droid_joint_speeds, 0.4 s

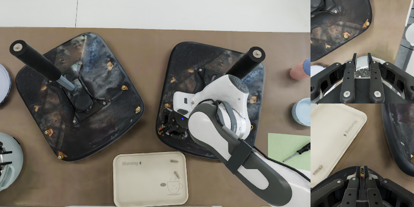R joints -4 19 31 -111 35 117 -116, 463 -28 106, -36 53 -76, 83 55 -1, 9. L joints 1 -33 0 -133 -1 100 91, 377 439 273, 0 -1 -100, -100 -7 0, 26. Camera 450 15 874, 15 -1 -99, 1 -100 1

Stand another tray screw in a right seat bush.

[0.01, 0.03, 0.00, -0.01, 0.00, 0.03, -0.01, 1.00, 0.00, 0.00, 0.00, 0.00, 0.00, 0.00, 0.00, 0.71]
